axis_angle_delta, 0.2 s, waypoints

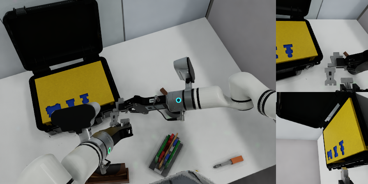R 397 -55 181, 36 87 -35, -8 -35 -93, 8. L 334 -35 196, 45 -46 -76, -32 -88 35, 19. Camera 90 12 841, 45 -17 -88, -35 -94 0

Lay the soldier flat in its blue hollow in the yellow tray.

right position: 0.0 0.0 0.0; rotation: -0.41 0.00 -0.91 0.1; gripper: 0.0
left position: 0.8 2.7 1.8; rotation: 0.71 0.00 0.71 4.1; gripper: 0.6
